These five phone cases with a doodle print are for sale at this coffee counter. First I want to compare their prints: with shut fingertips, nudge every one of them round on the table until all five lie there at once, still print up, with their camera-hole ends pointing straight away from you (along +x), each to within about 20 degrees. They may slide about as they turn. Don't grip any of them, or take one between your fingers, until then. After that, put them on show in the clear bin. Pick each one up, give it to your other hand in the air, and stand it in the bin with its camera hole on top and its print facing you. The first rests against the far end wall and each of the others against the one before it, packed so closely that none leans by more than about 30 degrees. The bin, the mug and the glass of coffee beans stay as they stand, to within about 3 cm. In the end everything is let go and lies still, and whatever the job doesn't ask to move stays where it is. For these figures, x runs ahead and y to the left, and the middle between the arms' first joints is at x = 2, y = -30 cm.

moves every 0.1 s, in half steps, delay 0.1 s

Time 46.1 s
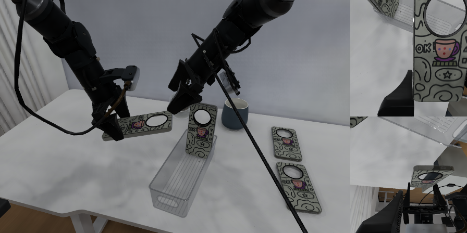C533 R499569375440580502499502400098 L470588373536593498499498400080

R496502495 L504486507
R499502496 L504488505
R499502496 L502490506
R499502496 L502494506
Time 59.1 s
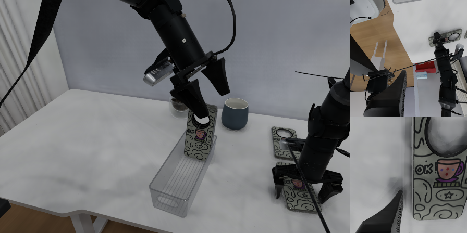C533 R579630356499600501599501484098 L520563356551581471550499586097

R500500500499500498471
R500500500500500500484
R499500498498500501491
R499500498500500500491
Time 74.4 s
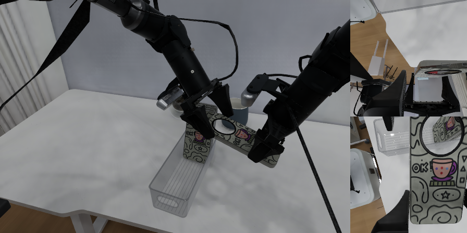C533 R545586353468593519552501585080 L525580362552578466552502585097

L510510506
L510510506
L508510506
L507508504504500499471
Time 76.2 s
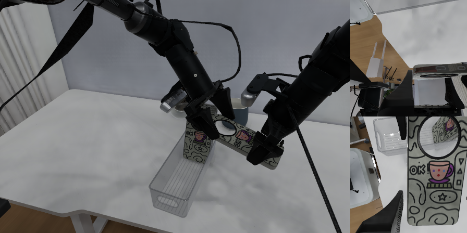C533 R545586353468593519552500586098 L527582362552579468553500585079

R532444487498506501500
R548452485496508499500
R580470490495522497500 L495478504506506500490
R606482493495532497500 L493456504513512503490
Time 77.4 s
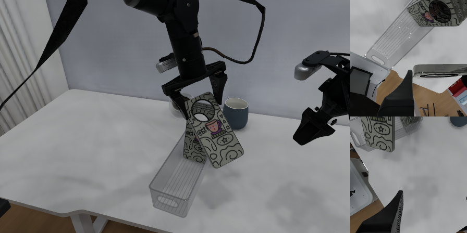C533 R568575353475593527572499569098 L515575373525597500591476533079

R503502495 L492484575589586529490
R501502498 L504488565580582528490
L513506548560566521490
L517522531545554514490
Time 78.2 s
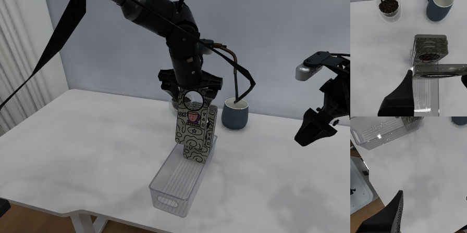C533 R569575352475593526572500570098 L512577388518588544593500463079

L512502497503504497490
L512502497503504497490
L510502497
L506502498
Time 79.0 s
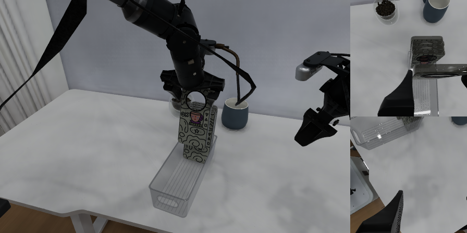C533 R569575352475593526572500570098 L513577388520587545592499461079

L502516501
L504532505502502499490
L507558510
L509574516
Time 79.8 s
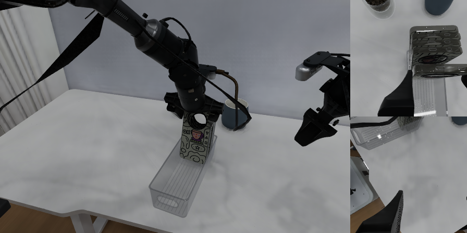C533 R569575352475593526572500570098 L515594390520587545591500460079

L507516519
L506500515
L503494512
L503494510
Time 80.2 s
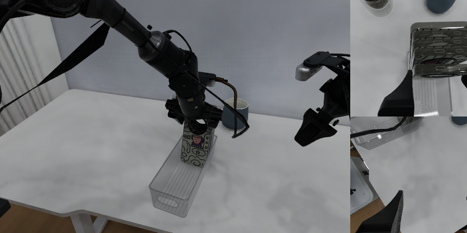C533 R569575352475593526572500570098 L516599392520587545591500460079

L501494510
L503494510
L500496508502500499520
L500496506502500499520
L499498502500500500513
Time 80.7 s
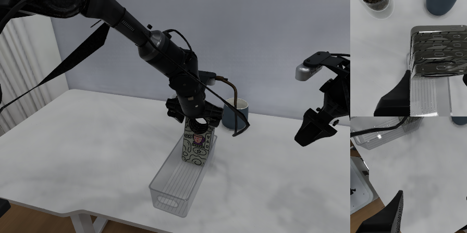C533 R569575352475593526572500570098 L516598393521586546592499460091

hold
hold
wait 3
L496484493
L494466485
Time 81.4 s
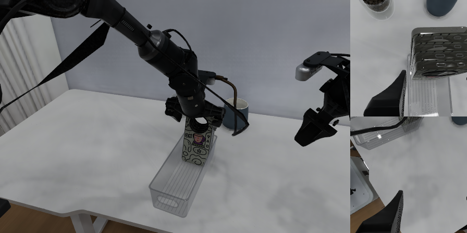C533 R569575352475593526572500570098 L516598393521586546592499460097

L489440476
L485422469
L481406462
L476398459
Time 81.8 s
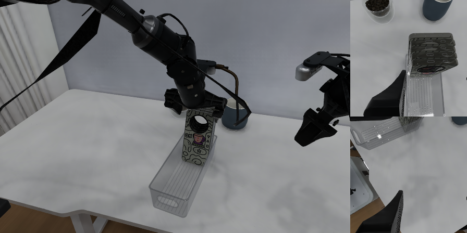C533 R569575352475593526572500570098 L516588391523586546591497459097

L477410463
L481428468
L484462480
L490482486
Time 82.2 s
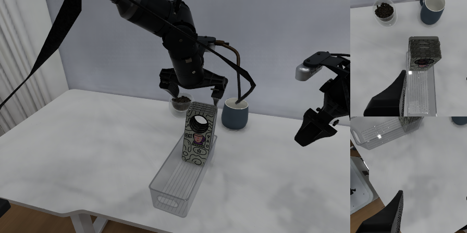C533 R569575352475593526572500570098 L513574386522586546592498460097

L493494491
L494494493
L496494493
L496494493
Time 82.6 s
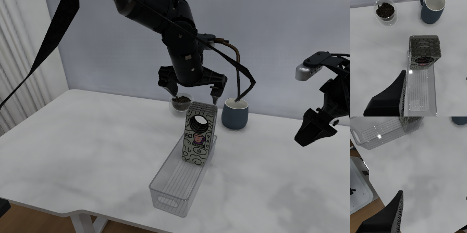C533 R569575352475593526572500570098 L513574386522586546592498460097

L496496495
L497498497
hold
hold
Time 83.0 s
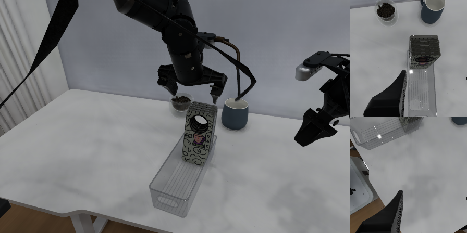C533 R569575352475593526572500570098 L513573385521586546592499460097

hold
hold
hold
hold
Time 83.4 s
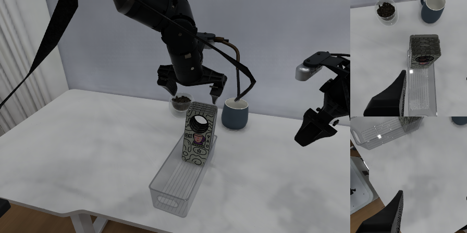C533 R569575352475593526572500570098 L512573385521586546592499460097

hold
hold
hold
hold
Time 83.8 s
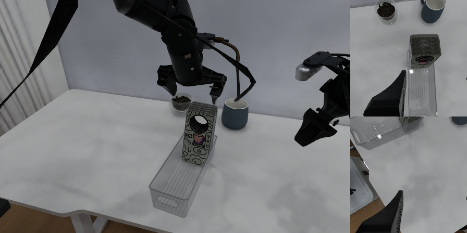C533 R569575352475593526572500570098 L512573385521586546592499460097

hold
hold
hold
hold
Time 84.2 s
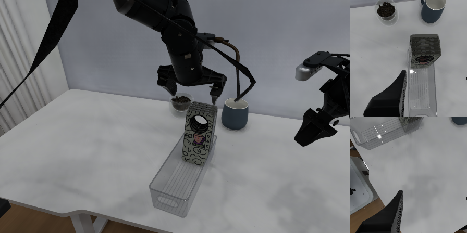C533 R569575352475593526572500570098 L512573385521586546592499460097

done
